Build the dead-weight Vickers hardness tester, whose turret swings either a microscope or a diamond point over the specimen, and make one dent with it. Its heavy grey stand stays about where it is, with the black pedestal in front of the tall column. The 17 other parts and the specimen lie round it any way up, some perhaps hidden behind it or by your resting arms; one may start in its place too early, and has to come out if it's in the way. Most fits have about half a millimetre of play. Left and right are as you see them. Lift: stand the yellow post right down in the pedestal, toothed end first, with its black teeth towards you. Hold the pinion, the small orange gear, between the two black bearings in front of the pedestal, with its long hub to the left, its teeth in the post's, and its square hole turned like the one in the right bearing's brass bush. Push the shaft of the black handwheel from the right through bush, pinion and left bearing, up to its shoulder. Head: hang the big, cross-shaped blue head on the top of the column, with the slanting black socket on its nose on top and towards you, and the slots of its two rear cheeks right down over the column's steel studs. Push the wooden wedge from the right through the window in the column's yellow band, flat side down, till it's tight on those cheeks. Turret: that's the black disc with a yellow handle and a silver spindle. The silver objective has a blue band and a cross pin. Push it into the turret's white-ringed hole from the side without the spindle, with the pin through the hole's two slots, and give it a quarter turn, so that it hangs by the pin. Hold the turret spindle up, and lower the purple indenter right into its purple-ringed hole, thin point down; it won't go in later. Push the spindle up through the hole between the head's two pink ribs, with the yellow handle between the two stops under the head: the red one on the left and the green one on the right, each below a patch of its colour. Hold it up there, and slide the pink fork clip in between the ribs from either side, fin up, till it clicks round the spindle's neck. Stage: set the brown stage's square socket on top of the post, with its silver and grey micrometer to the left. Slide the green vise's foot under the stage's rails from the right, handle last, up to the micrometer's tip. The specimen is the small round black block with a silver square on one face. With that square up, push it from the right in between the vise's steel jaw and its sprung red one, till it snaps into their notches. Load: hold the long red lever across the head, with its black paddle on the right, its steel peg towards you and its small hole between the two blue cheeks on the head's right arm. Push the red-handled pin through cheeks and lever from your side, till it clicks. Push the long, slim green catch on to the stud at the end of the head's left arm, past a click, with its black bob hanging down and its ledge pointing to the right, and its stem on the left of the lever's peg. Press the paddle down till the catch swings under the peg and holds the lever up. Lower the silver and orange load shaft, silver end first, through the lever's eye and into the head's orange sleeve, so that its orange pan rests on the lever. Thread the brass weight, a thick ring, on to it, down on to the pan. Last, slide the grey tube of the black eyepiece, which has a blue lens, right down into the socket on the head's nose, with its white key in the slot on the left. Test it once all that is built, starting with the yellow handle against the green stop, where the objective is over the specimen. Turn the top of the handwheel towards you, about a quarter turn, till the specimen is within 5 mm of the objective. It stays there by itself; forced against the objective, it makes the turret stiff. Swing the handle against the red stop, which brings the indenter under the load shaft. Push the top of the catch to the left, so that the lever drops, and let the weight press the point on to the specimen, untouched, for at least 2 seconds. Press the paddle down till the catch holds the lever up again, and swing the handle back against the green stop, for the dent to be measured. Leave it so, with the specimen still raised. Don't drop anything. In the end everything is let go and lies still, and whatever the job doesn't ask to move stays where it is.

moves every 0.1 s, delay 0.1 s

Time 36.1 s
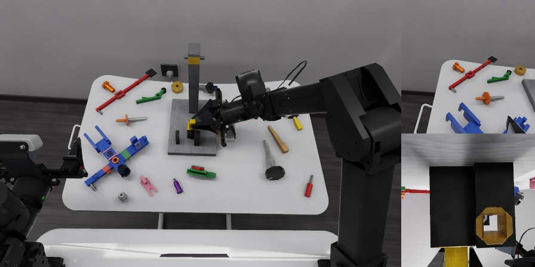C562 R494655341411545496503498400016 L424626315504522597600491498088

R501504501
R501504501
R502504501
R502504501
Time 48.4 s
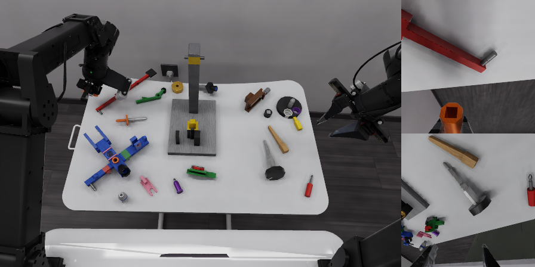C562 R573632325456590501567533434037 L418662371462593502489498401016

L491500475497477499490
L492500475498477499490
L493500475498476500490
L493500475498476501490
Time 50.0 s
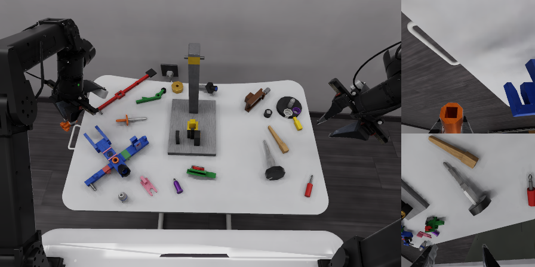C562 R573632325456590501567533434037 L410659342474588459587503451016

L501500480498477504490
L501500481498476505490
L502501481497476505490
L502501481497477505490
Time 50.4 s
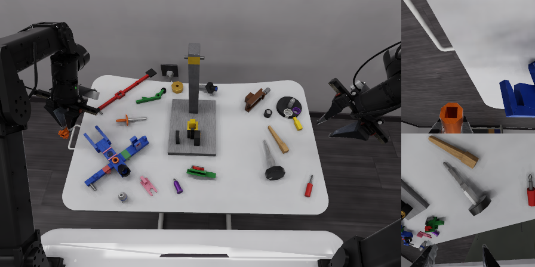C562 R573632325456590501567533434037 L410659337480586454596508473016

L502501482498477505490
L502501482498476505490
L503501484498476505490
L504502485498477505490
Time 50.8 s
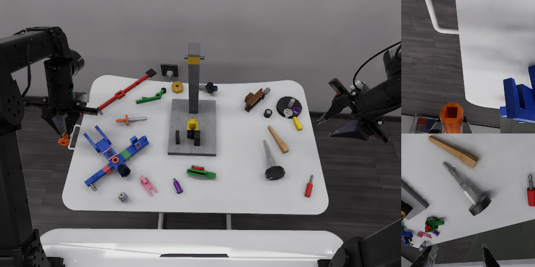C562 R573632325456590501567533434037 L410659331489585448599515504016

L504502485498477505490
L504502485498477505490
L504502486498476505490
L504503487497476505490
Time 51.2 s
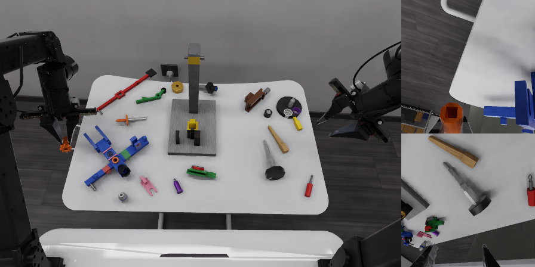C562 R573632325456590501567533434037 L411660327496584446594522526016

L504503488497476505490
L504503488497477505490
L505502489498477505490
L505502489497477505490
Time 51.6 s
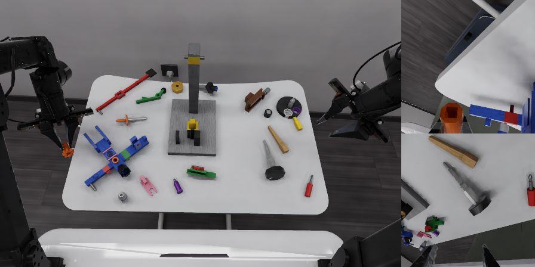C562 R573632325456590501567533434037 L412661323507583445580529553016

L505502490497476504490
L505503490497476504490
L505503491497476504490
L505503492497476504490
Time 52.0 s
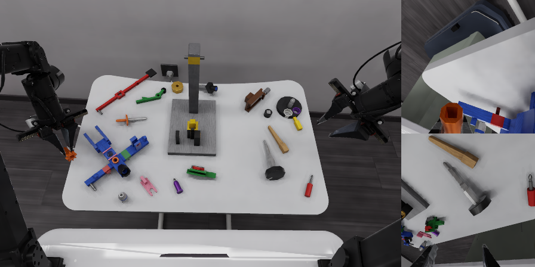C562 R573632325456590501567533434037 L413661321517583447560535572016

L505503493497476503490
L505503494498476502490
L505503495498476502490
L505503496497476502490
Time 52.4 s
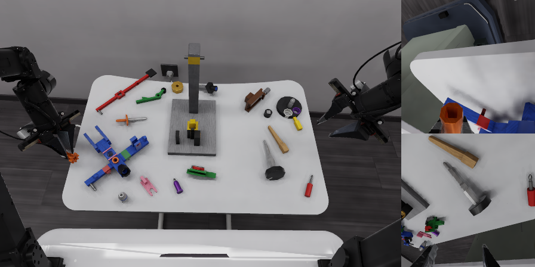C562 R573632325456590501567533434037 L414662319526583451539537584016

L504503497497476501490
L504504497498476500490
L503506499499476500490
L503508501499476499490
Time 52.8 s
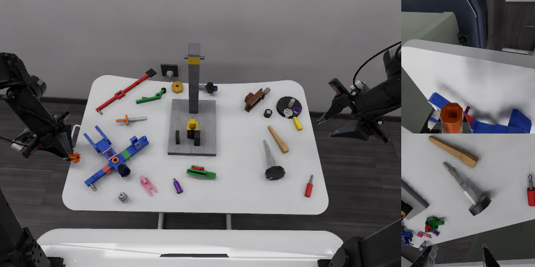C562 R573632325456590501567533434037 L415663319537584461509538592016

L502513501499483499490
L502516500499490499490
L503516499498495499490
L503515497498497498490
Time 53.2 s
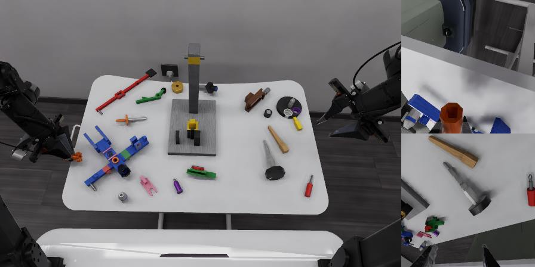C562 R573632325456590501567533434037 L415668320541585468496537593015

L503512496498497498490
L503511496498497498490
L503510496497497498490
L503509496497498498490
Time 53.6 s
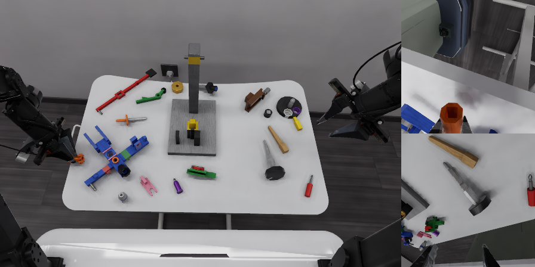C562 R573632325456590501567533434037 L415671320542585469494537593015

L503507495498498498490
L503506496498499498490
L503506496498499497490
L503505496497499498490
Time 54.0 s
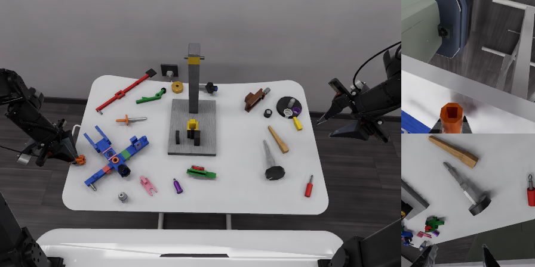C562 R573632325456590501567533434037 L415672320542585469494537593015

L503504495498499498490
L503502495498499498490
L503502495498499498490
L503502495498499498490
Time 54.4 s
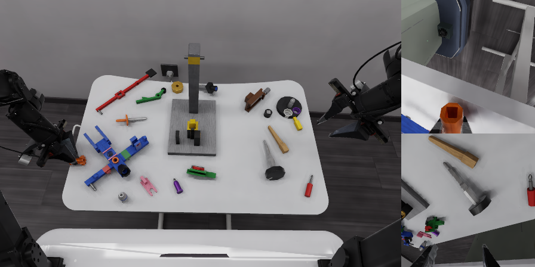C562 R573632325456590501567533434037 L415673320542585469494537593015

L503502496498499498490
L502501497
L501501497
L501500498
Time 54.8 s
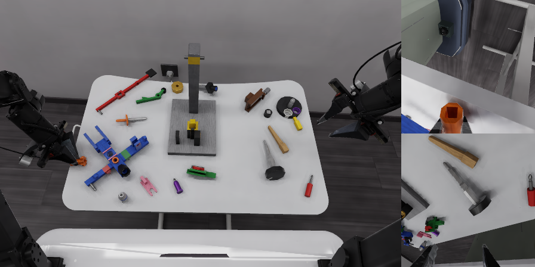C562 R573632325456590501567533434037 L415673320544584469493538592016

L501500498
hold
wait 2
L500500500499500500516
L500500500499500500516
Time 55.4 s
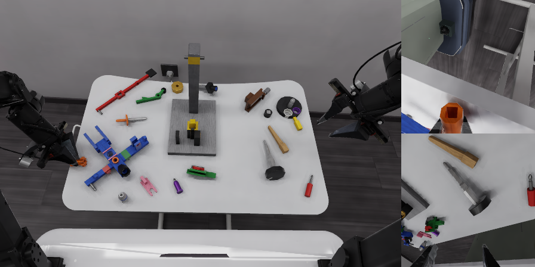C562 R573632325456590501567533434037 L415673319544584468493539592017

L500500500500500500513
hold
hold
hold
